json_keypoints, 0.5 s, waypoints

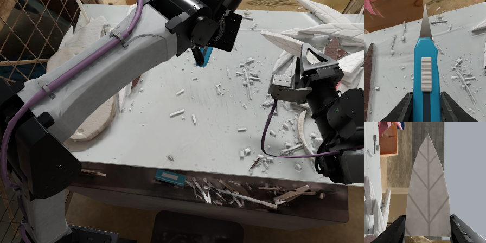R 457 -148 160, 94 35 -2, 1 1 100, 39. L 465 46 219, 64 -3 -77, -17 -98 -10, 24. Camera 58 -2 714, 36 14 -92, 17 -98 -9
{"right": {"points": [344.9, -190.3, 161.9, 456.8, -148.6, 130.2, 457.7, -147.9, 189.4]}, "left": {"points": [388.9, 49.4, 311.2, 461.5, 23.8, 216.5, 469.0, 67.3, 221.0]}}

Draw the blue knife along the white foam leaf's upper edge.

{"right": {"points": [344.8, -190.4, 161.9, 456.8, -148.6, 133.4, 457.6, -148.0, 186.0]}, "left": {"points": [398.7, 57.3, 311.6, 449.4, 2.6, 217.0, 463.9, 16.2, 219.1]}}
